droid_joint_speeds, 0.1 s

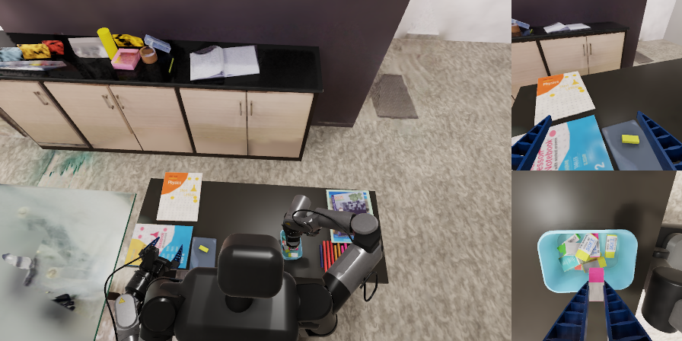R joints -86 -65 94 -111 93 -66 -121, 313 -183 102, -7 -1 -100, -99 -12 7, 16. L joints 53 13 27 -134 -68 -42 -9, 247 312 206, 93 -27 -26, -28 -96 1, 101. Camera -110 -42 1379, 53 1 -85, 5 -100 1

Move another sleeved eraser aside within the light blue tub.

[0.11, 0.10, 0.01, 0.35, -0.31, -0.06, -0.47, 1.00, 0.00, 0.00, 0.00, 0.00, 0.00, 0.00, 0.00, 0.00]
